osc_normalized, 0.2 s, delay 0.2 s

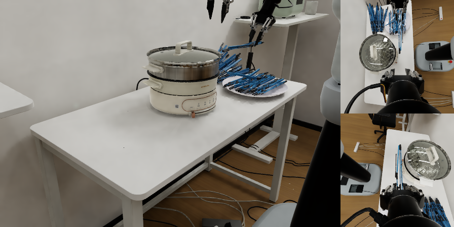R 426 -172 257, 12 43 -90, 99 0 13, 24. L 412 118 378, 17 -16 -97, -98 0 -18, 43. Camera -132 948 483, 61 -69 -40, -75 -66 0

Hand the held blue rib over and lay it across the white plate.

[0.001, -0.150, -0.100, 0.004, 0.031, -0.005, 1.00, -0.002, 0.046, -0.003, 0.000, 0.000, 0.000, 0.02]
